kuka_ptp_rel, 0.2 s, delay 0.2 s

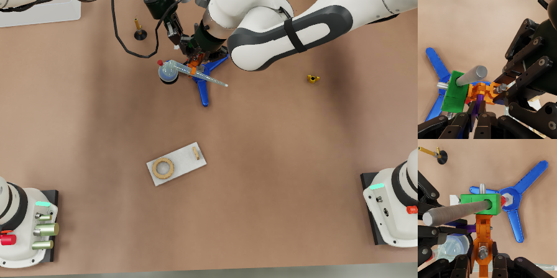R joints 13 22 41 -119 -9 154 67, 378 19 191, 7 35 -94, -15 -92 -35, 26. L joints -17 28 -26 -102 -23 122 57, 417 48 201, -39 -34 -86, -90 -5 43, 10. Camera -185 -6 1067, 34 0 -94, -5 -100 -2

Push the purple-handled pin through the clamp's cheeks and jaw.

R: GRIP(38.6)
L: PTP_REL {A1 -0.16, A2 -0.05, A3 0.07, A4 0.19, A5 0.37, A6 -0.51, A7 -0.30}
L: GRIP(0.3)
